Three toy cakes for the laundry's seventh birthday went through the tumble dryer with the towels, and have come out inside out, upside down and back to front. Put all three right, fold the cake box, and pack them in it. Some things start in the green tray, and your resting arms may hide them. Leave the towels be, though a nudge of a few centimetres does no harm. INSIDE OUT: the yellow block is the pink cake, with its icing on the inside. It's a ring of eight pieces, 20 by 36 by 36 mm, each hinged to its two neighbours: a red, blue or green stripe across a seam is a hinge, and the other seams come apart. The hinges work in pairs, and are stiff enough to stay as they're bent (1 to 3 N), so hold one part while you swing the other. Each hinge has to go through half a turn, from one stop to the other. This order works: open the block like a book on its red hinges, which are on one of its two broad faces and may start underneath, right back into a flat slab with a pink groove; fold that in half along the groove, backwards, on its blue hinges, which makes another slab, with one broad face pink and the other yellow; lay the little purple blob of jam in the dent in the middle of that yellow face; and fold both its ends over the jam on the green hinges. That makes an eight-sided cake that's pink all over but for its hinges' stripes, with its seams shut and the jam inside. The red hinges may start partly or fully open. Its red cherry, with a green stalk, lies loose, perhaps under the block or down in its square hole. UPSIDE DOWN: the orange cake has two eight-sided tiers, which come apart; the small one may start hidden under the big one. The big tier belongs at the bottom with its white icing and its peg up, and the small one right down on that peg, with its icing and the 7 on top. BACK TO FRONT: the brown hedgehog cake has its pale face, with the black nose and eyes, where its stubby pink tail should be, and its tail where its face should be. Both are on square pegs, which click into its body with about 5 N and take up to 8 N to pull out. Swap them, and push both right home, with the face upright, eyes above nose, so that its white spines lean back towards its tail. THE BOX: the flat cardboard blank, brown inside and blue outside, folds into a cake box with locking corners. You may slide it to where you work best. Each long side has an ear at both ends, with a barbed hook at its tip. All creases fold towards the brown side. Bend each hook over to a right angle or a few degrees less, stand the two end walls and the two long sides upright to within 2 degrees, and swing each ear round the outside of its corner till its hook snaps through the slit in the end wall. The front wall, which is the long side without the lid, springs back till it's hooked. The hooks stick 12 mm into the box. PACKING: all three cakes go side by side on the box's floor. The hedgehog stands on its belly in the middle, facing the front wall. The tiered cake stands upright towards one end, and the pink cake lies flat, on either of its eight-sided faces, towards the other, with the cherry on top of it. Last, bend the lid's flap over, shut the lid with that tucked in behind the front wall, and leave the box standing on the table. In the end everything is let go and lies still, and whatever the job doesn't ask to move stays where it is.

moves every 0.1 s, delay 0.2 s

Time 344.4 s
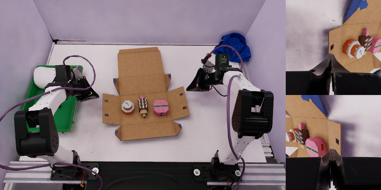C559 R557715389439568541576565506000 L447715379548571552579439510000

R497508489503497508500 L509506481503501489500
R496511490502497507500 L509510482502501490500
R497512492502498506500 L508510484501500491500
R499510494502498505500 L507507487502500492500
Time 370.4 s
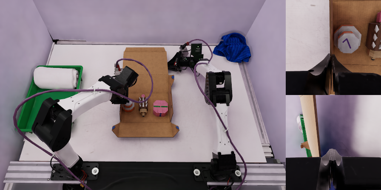C559 R530731439415536538540592503000 L475716373495587550600507498002

R505495503 L499502499499503501498
R505493503 L499502499499503501498
R505493504 L499502499499503501498
R505493503 L499502498499503501498
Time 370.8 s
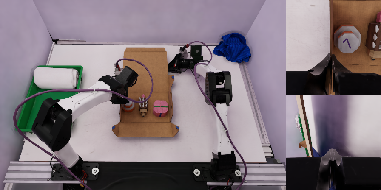C559 R530733438415537538540592501000 L475716373495587550600507497002

R505493504 L499502498499503501498
R505493504 L499502498499503501498
R505493504 L499502498499503501498
R505493504 L499502498499503501498
R505493504 L499502498499503501498
R504493503 L499502498
R503493503 L499502498
R501493502 L499502498
R500493502 L498502498
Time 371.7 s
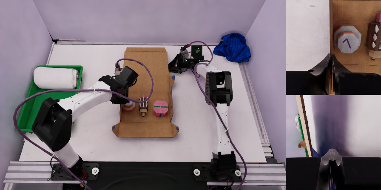C559 R532733438415537538540591502000 L475716373495586550600507497002

R499493502 L498502498
R499493502 L498502498
R499493501 L499502497
R499493501 L499502497
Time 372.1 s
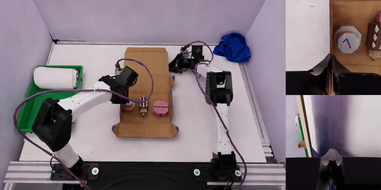C559 R532733438415537538540591502000 L475716373496586550600507496002

R499493502 L499502497
R499493501 L498502498
R499493502 L498502498
R499493501 L498502498
R499493502 L498502497
R499493501 L498502497
R499493502 L498502497
R499493502 L498502497
R499493502 L498502497
R499493502 L498502497
R499493502 L498502497
R499493501 L498502497
R499493501 L498502497
R500493502 L498502497
R499483497504498500500 L498504497
R498473492506496500500 L498505497
R498464485509493501500 L498506497
R496456479511490502500 L498508497
R495452476514488503500 L498508498
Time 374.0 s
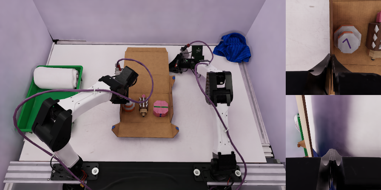C559 R532732438415537538541591504000 L475716373496586550600507496002

R495454473515486503500 L498508498
R492453467517484504500 L499508499
R490452464519482505500 L499508499499500501498
R488452460521481506500 L499508499
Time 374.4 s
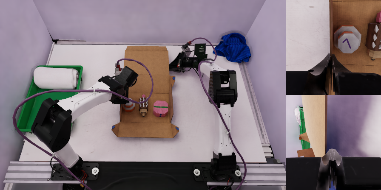C559 R533726433413534536542590515000 L475716373496586551600507496002

R487451460523481507500 L499508500
R486454457525483508500 L499508501
R486456456527485508500 L499508501
R486458456527486508500 L499508502
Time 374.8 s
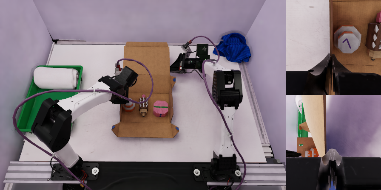C559 R533720424410530532540586531000 L476716373496586551600507495002

R485457458528486508500 L499508502498499501498
R485460460525486507500 L499508502
R484466459521486506500 L499508502
R483471457517486505500 L499508503498497501498
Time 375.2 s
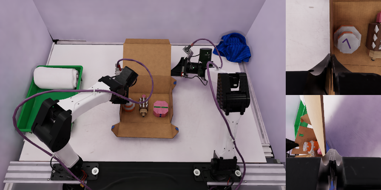C559 R534715415409524534538578549000 L476716373497586551600507494002

R483474455514486504500 L499508503498497501498
R482477454511486503500 L499508504499496501498
R481479456509487503500 L499508504499495501498
R481481459507487504500 L499508504499495500498
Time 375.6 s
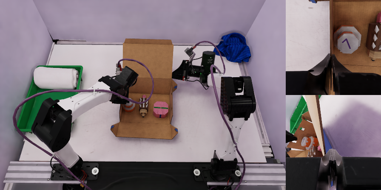C559 R534711408409520535539568563000 L476716373497586551599508492002

R481484466504487504500 L499508504499494500498
R481486468502488504500 L499508504498494500498
R481487469501488504500 L499508504498494500498
R481487466501488504500 L499508505499494500498
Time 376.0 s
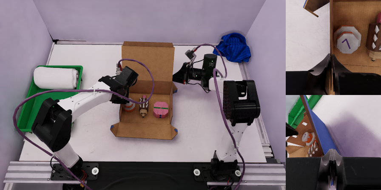C559 R534709403408518535539561569000 L476716373497586551599508492002

R481486466501488504500 L499508505499494500498
R481487466501488504500 L499508505499494500498
R481487467500488504500 L499508505499494500498
R482489470499488504500 L499508505499493499498
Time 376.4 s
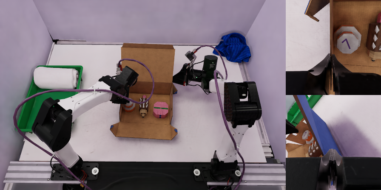C559 R534708400408518535539558572000 L476716373497586550599508491002

R482489473498489504500 L499508505499493499498
R482490474497489504500 L499508505499493499498
R482491474497489504500 L499508505499493499498
R482491474497489504500 L499508505499493499498
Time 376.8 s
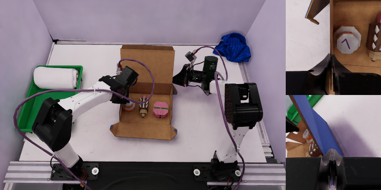C559 R533707399408517535538556573000 L476716373497586550599508491002

R482491474496489504500 L499508505499493499498
R482491474496489504500 L499508505499493500498
R482491474496489504500 L499508505499493500498
R482491475496489504500 L499508505499493500498
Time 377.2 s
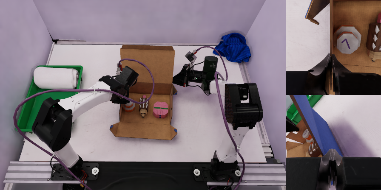C559 R533707399408517535538556574000 L476716373497586550599508491002

R482491475496489504500 L499508505499493499498
R482490475496489504500 L499508505499493499498
R482491475496489504500 L499508505499493499498
R482491474496489504500 L499508505499493499498
R500500500500500500500 L500500500500500500498
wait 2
R498499498
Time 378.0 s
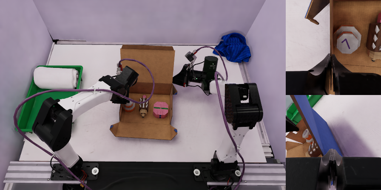C559 R534707399408517535539555574000 L476716373497587550599509491002

R497499497
R497499497
R497499497
R497499497
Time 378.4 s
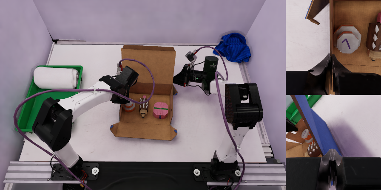C559 R534708399408517536539555574000 L476716373497587550599509490002

R497499497
R497499497
R497499497
R497499497
R497499497
R497499497
R497499497
R497499498
R497499498
R498499498
R498499498
R498499498
R495498494499498501500
R493497490498496501500
R491496487498495502500
R490495483498494502500
R488494479497493503500
R486493476497492503500
R486493477497492503500
R485493477497491503500
R485494476497490503500
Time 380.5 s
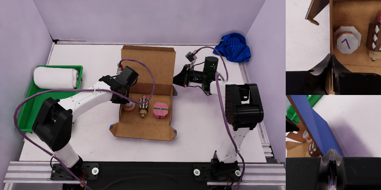C559 R533707398408517535539556573000 L476716373497587550599509489002

R484495475496490504500
R484495473496490504500
R483495471495489504500 L500501500500497499498
R483494471495488504500 L501501500500497498498
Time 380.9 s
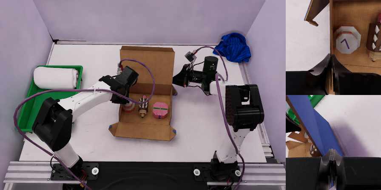C559 R533706397408517535538556574000 L476716373497587550599510488002

R484495473496489504500 L501500501500496498498
R485496474495489504500 L501500501500496498498
R486498475495490504500 L502500501500496498498
R486497475495489503500 L502500501500495497498
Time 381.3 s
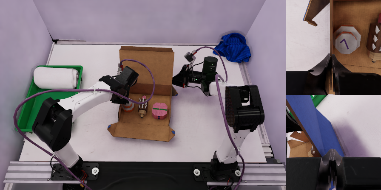C559 R532705396407516534537556574000 L475716373497587550599511487002

R486498475496489503500 L502501501500495497498
R487497476496490503500 L502500501500495497498
R487497476496490503500 L501500501501495497498
R487497476496490503500 L502500501501495497498
R487498476496490503500 L501500501501495498498
R487498476496490503500 L502500501501495497498
R487498476496490503500 L502500501500495497498
R487498476496490503500 L502500501500495497498
R487498476496490503500 L502500501500495497498
R487498476496490503500 L502500501501495497498
R500500500500500500500 L502500501501495497498
L501500501501495497498
L502500501500495497498
L502500501500495497498
L502500501501495497498
L501500501501495497498
L501500501501495497498
L502500501500495497498
L502500501500495497498
L502500501501495497498
L502500501501495497498
L501500502501495497498
L502500501501495497498
L502500501500495497498
L502500501500495497498
L502500501501495497498
L502500501501495497498
L501500501501495497498
L502501501500495497498
R502500504 L501501501500496498498
R505501508 L501501501500497499498
R509501511 L500501500
R513500514 L499501500500499500498
R522498512
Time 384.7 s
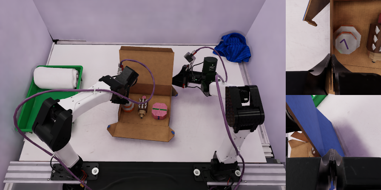C559 R531705396407516534537557574000 L475716373497587550598511487002

R531497510
R543495506
R551492503
R542491502
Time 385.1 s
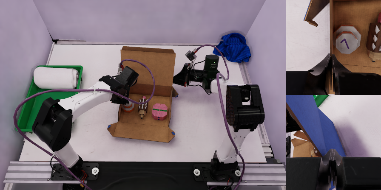C559 R534704396406516531534558574000 L476716373498587550598511486002

R542488502504506496500
R541488500504509493500
R533491498503515487500
R525493498502521483500
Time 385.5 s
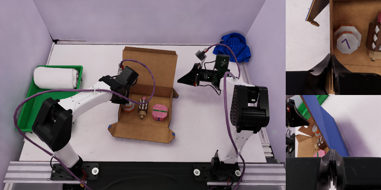C559 R545701394406515530533560573000 L476716373498587550598511486002

R515500500500525479500
R511510500497529477500
R509516503495531477500
R512519505493533476500
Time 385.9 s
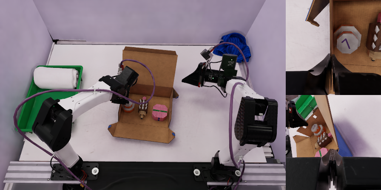C559 R546693389412524542548552570000 L476716373498587550598511486002

R515519506493535476500
R518517508494536476500
R520517506494537475500
R522518506494538475500
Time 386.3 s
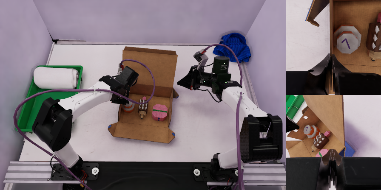C559 R541693385425538554566546559000 L476716373498587550598511486002

R524517506495538475500
R526515507496538474500
R528511508497539474500
R528504509498539474500
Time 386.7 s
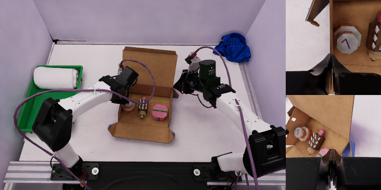C559 R536694381445552565584536541000 L476716373498587550598511486002

R527498511500539474500
R527498512501539474500
R528508516501534477500
R530514517501528480500
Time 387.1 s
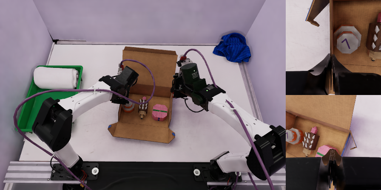C559 R532695377474564572596520518000 L476716373498587550598511486002

R532514520502523483500
R528508521504519486500
R523503522505516488500
R519502521506514489500
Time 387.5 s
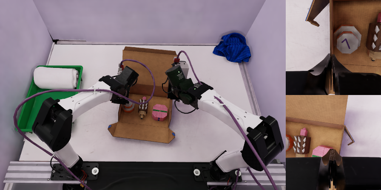C559 R533700377490569572599510504000 L476716373498587550598511486002

R518502520506514489500
R518502520506513489500
R519499520506512490500
R521496519506511491500
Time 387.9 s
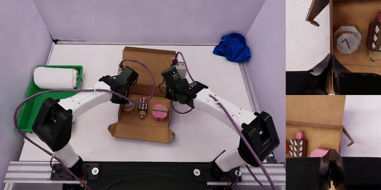C559 R533702378496569572600507499000 L476716373498587550598511486002

R522494519506510491500
R522494518506510491500
R521494518506510491500
R522495518505509491500
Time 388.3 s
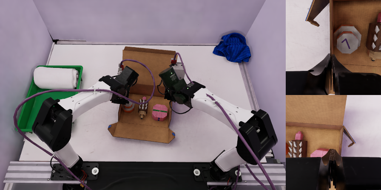C559 R532703378498569572600506497000 L476716373498587550598511486002

R521495518505509491500
R521495517505509491500
R521496517505509491500
R522497517505509491500
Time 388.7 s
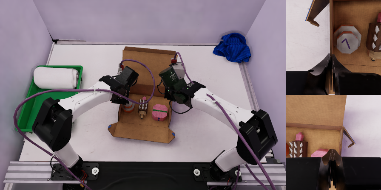C559 R532703379498569572600506497000 L476716373498587550598511486002

R522497517505509491500
R522497517505509491500
R522497517505509491500
R522497517505509491500
R520497515505508492500
R518496513504507493500
R515495509504505494500
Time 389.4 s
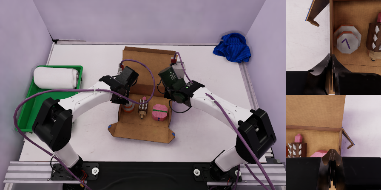C559 R533703380501569573600504495000 L476716373498587550598511486002

R512495507504504495500
R511496506503504495500
R511496505503503495500
R510497505503503496500
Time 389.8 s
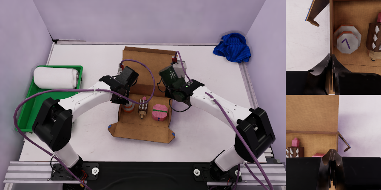C559 R535703381504568574600502492000 L476716373498587550598511486002

R510497505502503496500
R510497505502503496500
R510497505502503496500
R510497505502503496500
R510497505502503496500
R509498504502503496500
R507499503502502496500
R504500501
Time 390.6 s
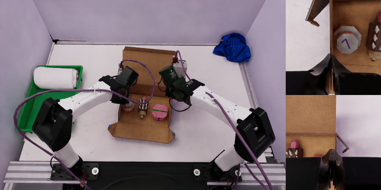C559 R536702382506567574600501491000 L476716373498587550598511486002

R503500500
hold
hold
hold
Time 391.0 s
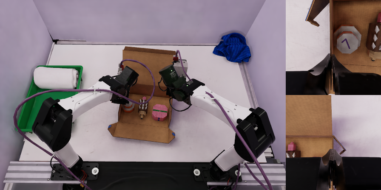C559 R537702383509566575599499490000 L476716373498587550598511486002

R500501499500500500540
R500501499500500500540
R500501499500500500540
R500501499500500500540
R500501499500500500540
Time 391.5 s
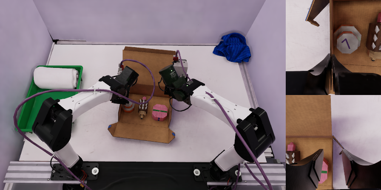C559 R537701383509566575599499489039 L476716373498587550598511486002

R500501499500500500539
R500501499500500500517
R500501499500500500509
hold
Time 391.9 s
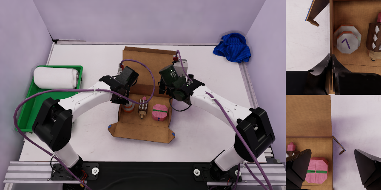C559 R537701383509565575599499489092 L476716373498587550598511486002

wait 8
R500508503
R500514506
R499513507
R498514509
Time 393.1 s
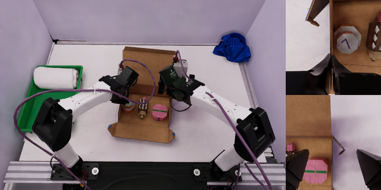C559 R537703382509566575599498489092 L476716373498587550598511486002

R498513510
R498513509
R498512508
R497511508
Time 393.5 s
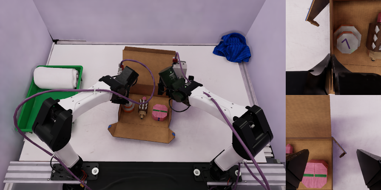C559 R537706384510566575599498489092 L476716373498587550598511486002

R497511507
R498512507
R498512506
R498509505
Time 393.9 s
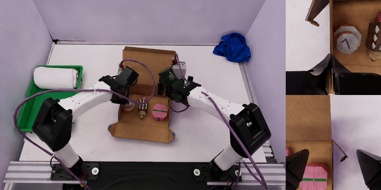C559 R537708385510565575599498488092 L476716373498587550598511486002

R497506504
R497504503
R497504503
R498504502
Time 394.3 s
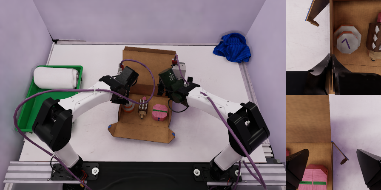C559 R537710386510565575599498488092 L476716373498587550598511486002

R498504502
R498504502
R498505502
R498504502
R498504502
R498504501
R498505501
R498505502
R498505502
R498504502
R498504502
R498504502
R498504502
R498504502
R498504502
R498504502
R498504501
R497503500
R497501500
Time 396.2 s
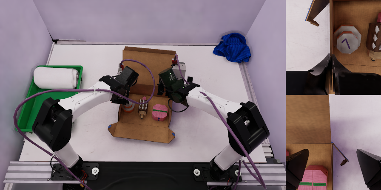C559 R538711387510565575599498488093 L476716373498587550598511486002

R498501500
R498501500
R498501500499499500460
R498501499499499500460
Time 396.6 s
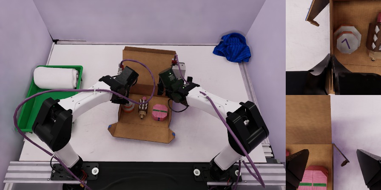C559 R537711387510565575599498489093 L476716373498587550598511486002

R498501499499499500460
R498500499500499501460
R498499499500499501460
R496500498499499502464
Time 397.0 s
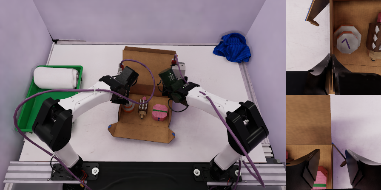C559 R538711387511565575599497489043 L476716373498587550598511486002

R493500498499499503484
R496500497499500501492
R498500497499500500495
R498500497499500500495
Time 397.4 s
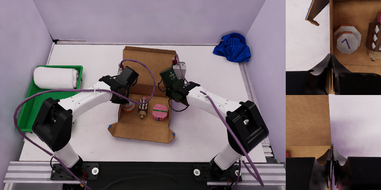C559 R538711388510565575599498489005 L476716373498587550598511486002

R498500497499500500495
R498500497
R498500497
R499500497
R499500497
R499500497
R498500497
